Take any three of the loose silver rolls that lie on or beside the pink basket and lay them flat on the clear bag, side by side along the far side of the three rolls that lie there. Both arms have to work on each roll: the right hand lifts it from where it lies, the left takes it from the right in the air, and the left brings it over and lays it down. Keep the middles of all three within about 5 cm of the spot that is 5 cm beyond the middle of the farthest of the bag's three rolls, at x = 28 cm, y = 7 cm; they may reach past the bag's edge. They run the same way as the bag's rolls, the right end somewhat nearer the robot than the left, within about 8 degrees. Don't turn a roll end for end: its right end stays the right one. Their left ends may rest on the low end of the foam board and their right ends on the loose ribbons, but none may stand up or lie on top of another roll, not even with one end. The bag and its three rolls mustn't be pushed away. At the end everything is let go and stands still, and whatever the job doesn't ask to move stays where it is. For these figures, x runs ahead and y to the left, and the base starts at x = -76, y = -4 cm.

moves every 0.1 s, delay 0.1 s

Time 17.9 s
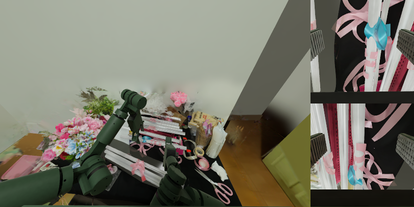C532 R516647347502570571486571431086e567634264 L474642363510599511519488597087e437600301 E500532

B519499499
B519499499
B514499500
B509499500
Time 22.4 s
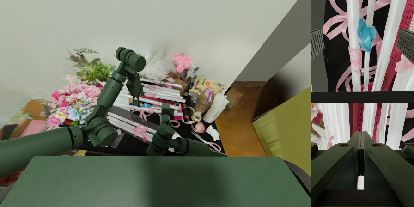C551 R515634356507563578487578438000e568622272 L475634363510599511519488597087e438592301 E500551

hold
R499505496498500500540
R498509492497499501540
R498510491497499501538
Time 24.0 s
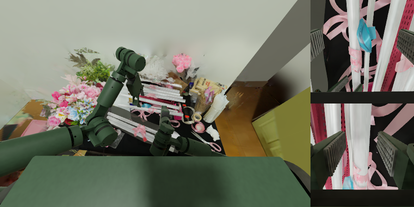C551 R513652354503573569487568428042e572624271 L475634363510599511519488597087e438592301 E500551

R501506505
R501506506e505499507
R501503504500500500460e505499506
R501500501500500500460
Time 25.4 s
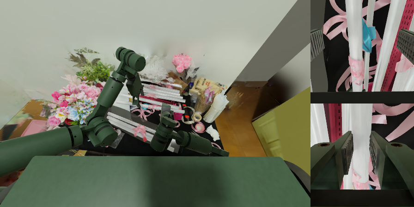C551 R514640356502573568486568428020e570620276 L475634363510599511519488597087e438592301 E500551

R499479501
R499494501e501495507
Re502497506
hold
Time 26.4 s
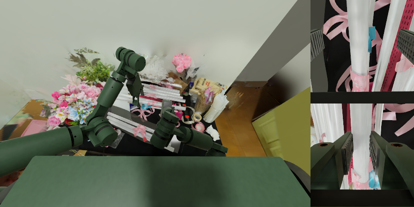C551 R513635356501573569485568428020e568618279 L475634363510599511519488597078e438592301 E500551

L500500500500500500460
L500500500500500500460
L500500500500500500463
L500500500500500500477
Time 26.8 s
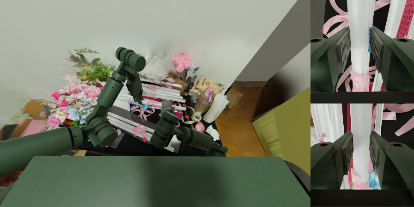C551 R513635356501573569485568428020e568618279 L475634363510599511519488597022e438592301 E500551

L500500500500500500482
L500500500500500500482
L500500500500500500482
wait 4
R500500499500500500540
R500499499500500500540
R500492493500500500537
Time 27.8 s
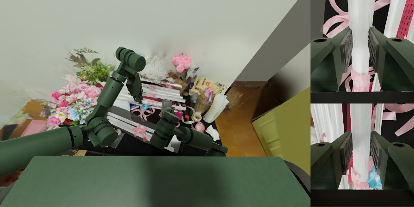C551 R513635356501572569485568428032e568617279 L475634363510599511519488597019e438592301 E500551

R500486487500500500518
R499477488
R499469491e489482514
R498481495e495487512
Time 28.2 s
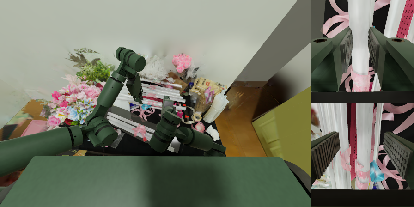C551 R513625351501573568485568428058e565615280 L475634363510599511519488597019e438592301 E500551

R499494500
hold
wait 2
L494505496500501501490e498506498
L480519484499504505490e492523492
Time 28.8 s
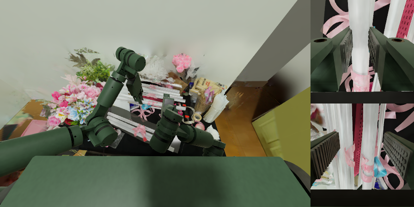C551 R513624351501572569485568428058e565613283 L474635362509599511519488597019e437596299 E500551

L467532469498508508490e487538484
L463537458498511508490e484546476
L469534456497511507490e485542474
L481523468497507504490e490527481
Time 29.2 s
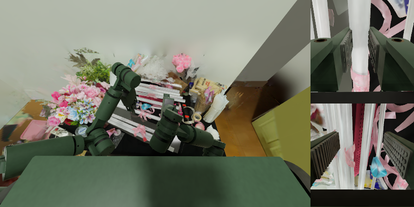C551 R513624351501572569485568428058e565613283 L461647349500600508532493594019e433607294 E500551

L493509487e496511492
L499502497
hold
hold
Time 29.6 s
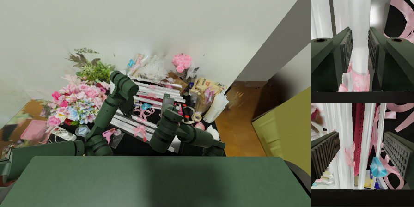C551 R513624351501572569485568428058e565613283 L457651343498600506536495593019e430613290 E500551

hold
L500505501
L501511501
L501511500
L500509500
L499505500501500501514e492503502
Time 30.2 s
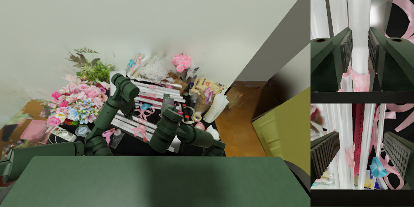C551 R513624351501572569485568428058e565613283 L458655343498600506536495593019e430615289 E500551

L499501500501500501514e493501503
L499500500500500500513
hold
hold
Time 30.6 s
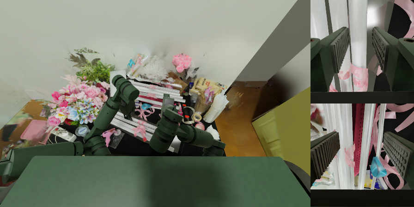C551 R513624351501572569485568428058e565613283 L457655343497600507536495593031e428615290 E500551

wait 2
L502493502
L503486504501499499500
L510472516502497497536
L516462526502496495536
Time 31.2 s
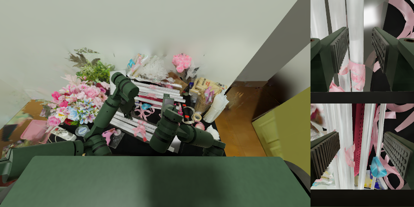C551 R513624351501572569485568428058e565613283 L459651345498600507535494593035e429612292 E500551

L520460532503495495526e504464527
L521464534503495496508e500463526
L520465535503496496500
L521465535503496496500
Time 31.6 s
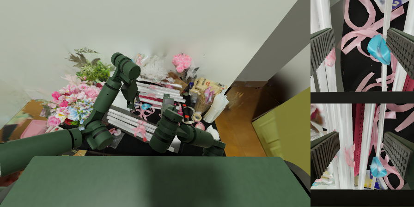C551 R513624351501572569485568428058e565613283 L467635358505599511528488595066e432597302 E500551

L522466536503496496500
L522466536503495495500e498453518
L512480520502497497500e496472511
L500494505
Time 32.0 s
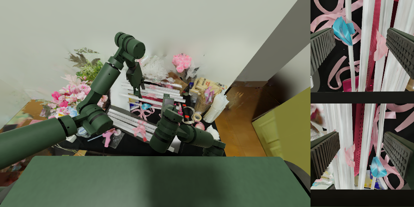C551 R513624351501572569485568428058e565613283 L477622373511598515521483596066e433580309 E500551

hold
hold
R507503504501501500500e503505497
R527510514503502500500e516518489
R551517521504503498500e529531480
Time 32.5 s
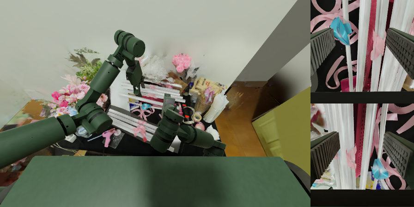C551 R518625354501571571484570431058e569617280 L477621373510598516521482596066e433578309 E500551

R568520521505505496500e536534473
R569517516506505495500e535531471
R550512508504503495500e524520478
R520506501501501498500e509507491
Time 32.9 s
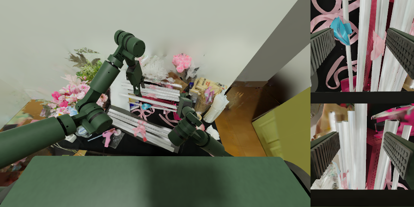C551 R542631361509565576485576437058e579627272 L477621373511598516521482596066e433578309 E500551

R503502500
hold
hold
hold
R498503504500500499478
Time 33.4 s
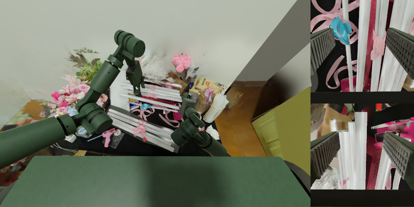C551 R545632361510564576485576437058e581629270 L477621373511598516521482596066e433578309 E500551

R497506509500501499478
R496507510500501500485
R497507510
R499508511500500500505
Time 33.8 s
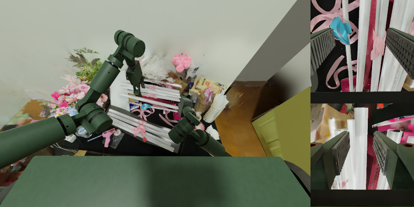C551 R544634365511564576485577437033e581628270 L477621373511598516521482596066e433578309 E500551

R500508511
R501508510
R501509510
R501509510
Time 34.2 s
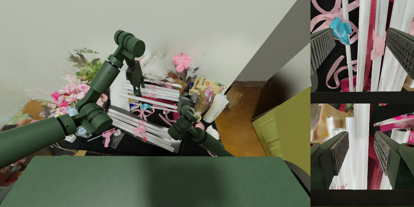C551 R543638370511564576485577437035e583628271 L477621373511598516521482596066e433578309 E500551

R502509510
R502508510
R502507509
R502506507
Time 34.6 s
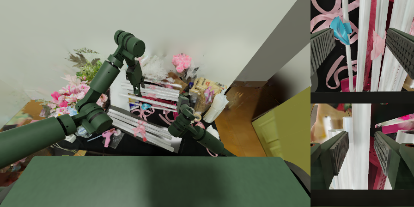C551 R544641374511564576485577437035e584628272 L477621373511598516521482596066e433578309 E500551

R501504504500500500466
R500501501500500500466
R500500500500500500477
R500500500500500500483
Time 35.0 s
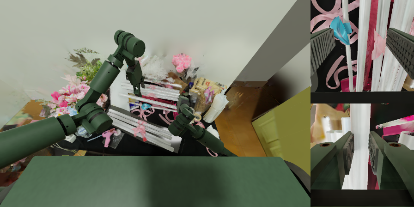C551 R544643375511564576485577437018e585628272 L477621373511598516521482596066e433579309 E500551

R500500500500500500483
R500500500500500500484
R500495497
R499490495
R497481489
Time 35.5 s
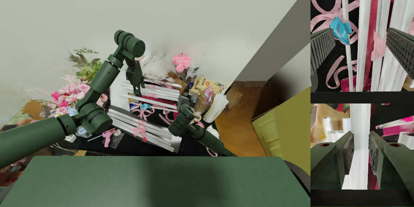C551 R544641374511564576485576437018e584628273 L477621373511598516521482596066e433579309 E500551

R496473483
R494472481
R494473481
R494474480
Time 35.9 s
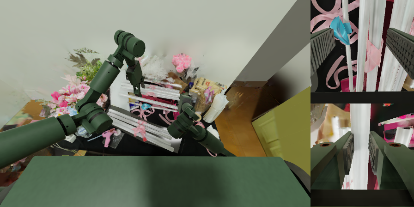C551 R543629366512564576485576437018e579626274 L477621373511598516521482596066e433579309 E500551

R494475479
R496485488
R497496497
R499500500
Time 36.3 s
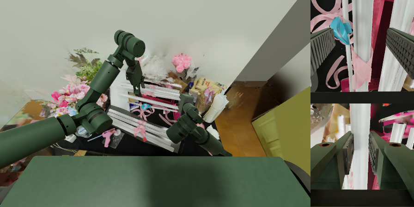C551 R541623360511564576485576437018e574624274 L477621373511598516521482596066e433579309 E500551

hold
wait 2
L500500500500500500460
L500500500500500500460
L500500500500500500460
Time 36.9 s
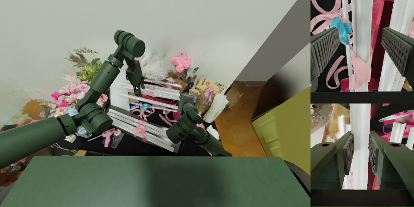C551 R541623360511564576485577437018e574624274 L477621373511598516521482596046e433579309 E500551

L500500500500500500465
L500500500500500500484
L500500500500500500484
L500500500500500500484
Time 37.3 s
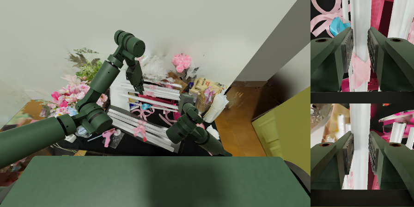C551 R541623360511564576485576437018e574624274 L477621373510598516521482596017e433579309 E500551

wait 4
R500499500500500500540
R500499499500500500540
R499493492500500499539
R498488485500500499519
R497478487500499500505
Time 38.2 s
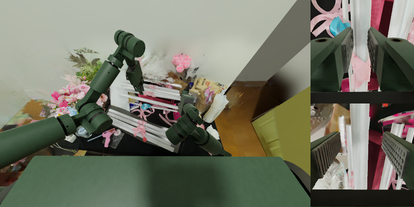C551 R541621358512564576485577437057e573623275 L477621373511598516521482596017e433579309 E500551

R498469490
R498480495
R498495499e502497506
Re504499505
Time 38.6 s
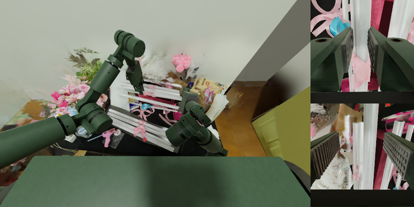C551 R540612355511564576485576437059e568619277 L477621373511598516521482596017e433579309 E500551

hold
hold
hold
L496507496499501501490e500506498
L485525486498503505490e498525493
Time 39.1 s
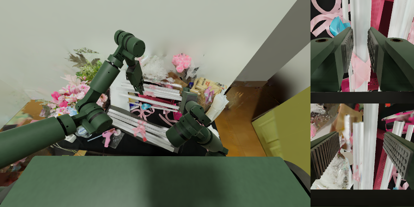C551 R540612355511564576485577437059e569619278 L476622373510598516521483596017e433581308 E500551

L474543473498506508490e496545485
L468553460496508508490e494558476
L468553451494507508490e494557470
L474544454495506506490e495547470
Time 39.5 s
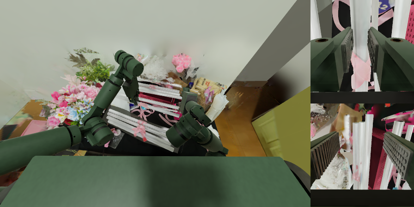C551 R540612355511564576485576437059e569619278 L464640360500599511532490594018e431597302 E500551

L484528468497504503490e497530479
L494511487e499511491
L499502498
hold
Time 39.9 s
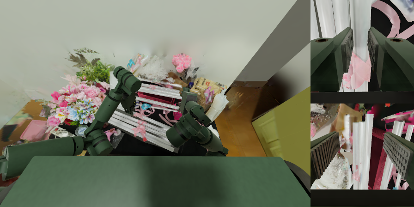C551 R540612355511564576485576437059e569619278 L459649349496600507537495593018e430609294 E500551

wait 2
L501505500
L502511500
L501511499
L500509499
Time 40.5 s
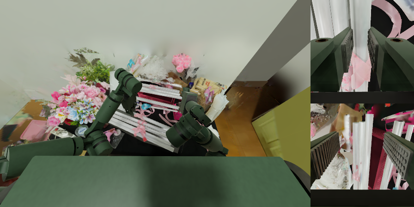C551 R540612355511564576485576437059e569619278 L459652349496600507537495593017e430610294 E500551

L500505500499499500515e493500504
L500501500499499500515e494499505
L499499501500500500514
L500500500500500500505
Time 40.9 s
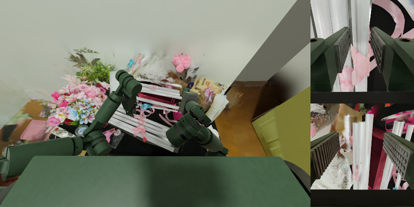C551 R540612355511564576485576437059e569619278 L459653349496600506536495593030e428610294 E500551

hold
hold
hold
L501493502501499499500
